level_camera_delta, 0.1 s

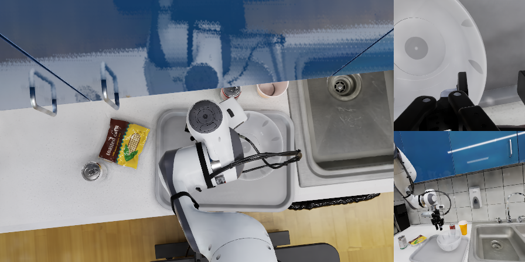R 44 1235 112, 8 100 -3, -97 9 24, 48. Camera 1372, 0 99 10, 100 0 0

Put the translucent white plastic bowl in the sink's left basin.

R503531502500500500500
